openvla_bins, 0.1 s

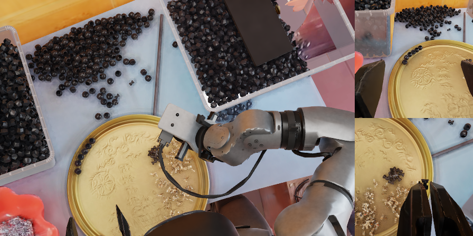R -1 25 931, -51 -10 85, 43 -89 16, 6. L -150 181 871, -25 -83 50, 96 -26 5, 80. Camera 1027, 0 -20 -98

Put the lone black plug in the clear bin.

135 110 124 128 127 127 0 128 128 128 128 128 128 255
